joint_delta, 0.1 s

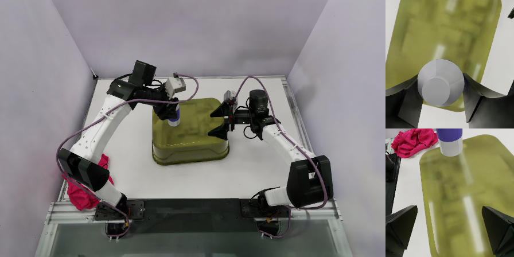R joints 13 81 53 -1 -69 -17, 295 -87 223, 12 98 -16, 98 -15 -16, 94. L joints -27 95 103 -60 31 33, 323 67 281, 26 -69 -67, -94 -34 0, 50. Camera -160 -10 949, 51 0 -86, -2 -100 -1

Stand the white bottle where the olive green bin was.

R526486491573544499501 L456563554488563552458
